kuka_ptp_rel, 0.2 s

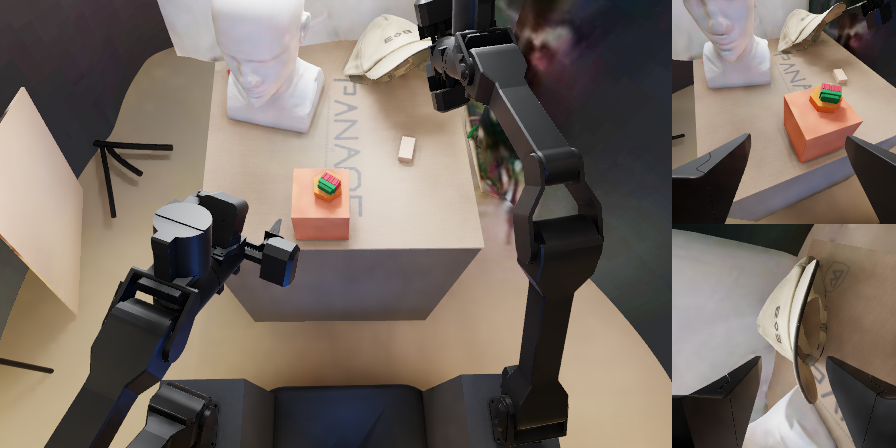R joints 8 127 115 -25 -4 79, 613 -145 170, 77 19 -61, -56 -27 -78, 47. L joints -21 46 40 -26 1 1, 271 142 197, 78 -32 -53, -38 -93 0, 68. Camera -8 24 785, 41 0 -91, -1 -100 -1

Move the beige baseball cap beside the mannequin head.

R: PTP_REL {A1 -0.02, A2 1.91, A3 1.83, A4 0.05, A5 -0.37, A6 -0.34}
R: GRIP(44.1)
L: GRIP(69.5)
